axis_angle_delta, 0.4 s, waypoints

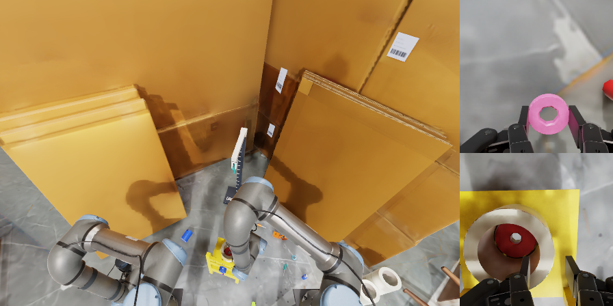R 339 -13 279, 0 0 -100, -30 -95 0, 37. L 244 618 93, 0 -1 -100, 16 99 -1, 41. Camera -73 52 1576, 70 -1 -72, 0 -100 2

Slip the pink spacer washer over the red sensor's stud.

right position: 0.0 0.0 0.0; rotation: -0.45 0.25 -0.86 0.1; gripper: 3.7
left position: 1.3 10.4 5.2; rotation: 0.04 -0.01 1.00 15.3; gripper: 0.2
